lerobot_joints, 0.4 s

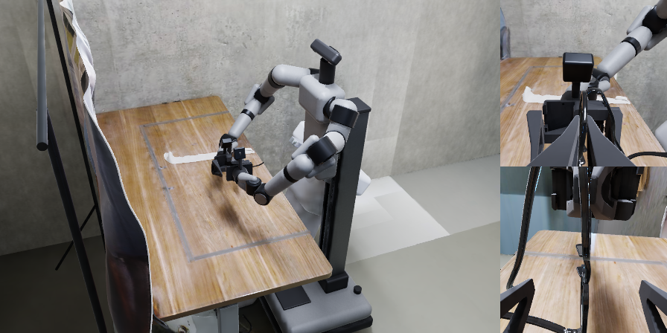R joints -11 53 -43 -102 37 -30 -55, 366 -21 138, 2 100 0, 100 -2 6, 89. L joints 59 151 49 -120 101 -51 -49, 362 -2 212, -11 -99 0, -99 11 0, 6. Camera 856 1487 1252, -29 -77 -56, -94 35 0
{"right_j1.pos": -11.1, "right_j2.pos": 53.2, "right_j3.pos": -43.0, "right_j4.pos": -102.5, "right_j5.pos": 36.7, "right_j6.pos": -29.6, "right_j7.pos": -54.9, "right_grip.pos": 99, "left_j1.pos": 59.1, "left_j2.pos": 150.5, "left_j3.pos": 49.0, "left_j4.pos": -120.3, "left_j5.pos": 100.7, "left_j6.pos": -51.0, "left_j7.pos": -48.7, "left_grip.pos": 7}

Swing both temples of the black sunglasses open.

{"right_j1.pos": -9.3, "right_j2.pos": 54.8, "right_j3.pos": -43.7, "right_j4.pos": -103.3, "right_j5.pos": 34.7, "right_j6.pos": -31.6, "right_j7.pos": -53.9, "right_grip.pos": 99, "left_j1.pos": 59.1, "left_j2.pos": 150.5, "left_j3.pos": 49.0, "left_j4.pos": -120.3, "left_j5.pos": 100.7, "left_j6.pos": -51.0, "left_j7.pos": -48.7, "left_grip.pos": 0}
